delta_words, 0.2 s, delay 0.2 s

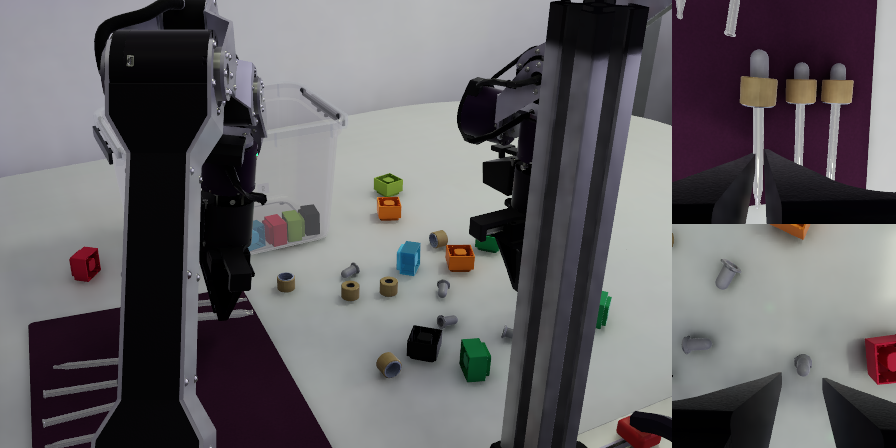R 220 471 785, 0 100 0, 89 0 46, 28. L -124 483 738, -10 99 -4, -32 1 95, 5. Camera 518, 0 46 89, 100 0 0

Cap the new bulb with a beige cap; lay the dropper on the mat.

R close 1 L right 2 down 14 away 2 ccw 1 tipleft 1 close 5
